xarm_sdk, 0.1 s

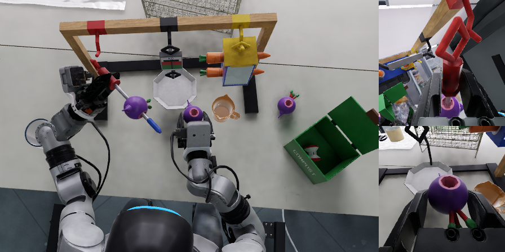R 317 -29 110, 92 18 -36, 16 -98 -9, 47. L 341 140 258, 47 -64 60, -44 43 79, 18. Camera 86 -43 927, 24 2 -97, 10 -100 0
right.set_servo_cartesian([317.2, -28.7, 109.8, -166.4, -68.5, -3.6])
right.set_gripper_position(503)
left.set_servo_cartesian([340.7, 140.3, 257.6, 52.6, -4.7, 39.6])
left.set_gripper_position(190)

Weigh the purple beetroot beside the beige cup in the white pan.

right.set_servo_cartesian([335.0, -2.7, 107.0, -175.9, -68.7, 4.4])
right.set_gripper_position(33)
left.set_servo_cartesian([335.2, 179.1, 269.8, 51.8, -7.2, 46.1])
left.set_gripper_position(6)
